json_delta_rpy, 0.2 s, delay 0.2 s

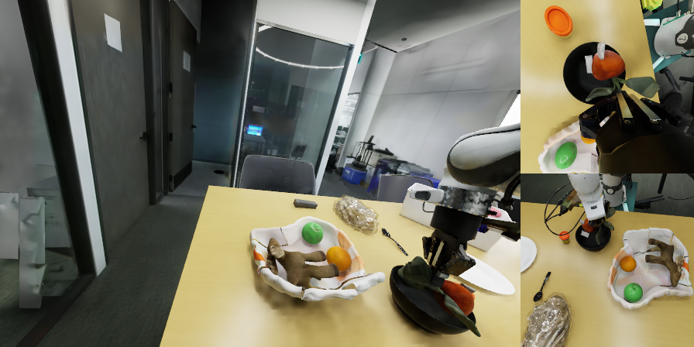R 380 26 136, -26 12 -96, -87 39 29, 6. Camera 106 520 441, 93 -14 -33, -9 -98 16

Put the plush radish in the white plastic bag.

{"arm": {"position": {"x": 0.0, "y": 0.0, "z": 2.9}, "grip": 0.00}}
